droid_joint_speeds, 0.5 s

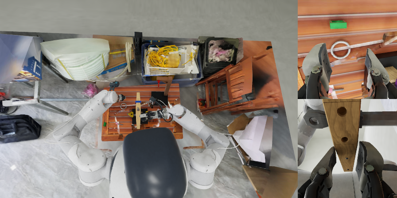R joints -58 -49 22 -92 46 -13 51, 294 60 229, -16 99 0, 0 0 -100, 31. L joints 49 -44 -26 -89 3 33 -47, 463 224 98, 30 -20 -93, 6 -97 23, 55. Camera 73 3 1325, 30 1 -95, 4 -100 0

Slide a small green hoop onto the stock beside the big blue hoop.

[0.00, 0.00, 0.00, 0.00, 0.00, 0.00, 0.00, 0.89, -0.16, -0.19, 0.20, 0.20, 0.21, 0.12, -0.13, 0.56]
